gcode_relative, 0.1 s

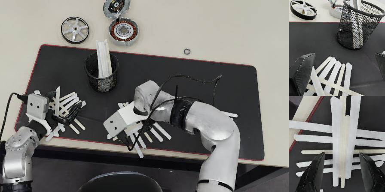R 301 -65 21, -3 8 -100, 88 47 1, 49. L 364 128 64, 77 -58 -26, -54 -82 22, 82. Camera 0 1 861, 41 -9 -91, -10 -99 6

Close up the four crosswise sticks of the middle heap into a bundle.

T1 G91 G1 X8.5 Y-13.4 Z0.9 A0.0 B0.0 C0.0 S50.5
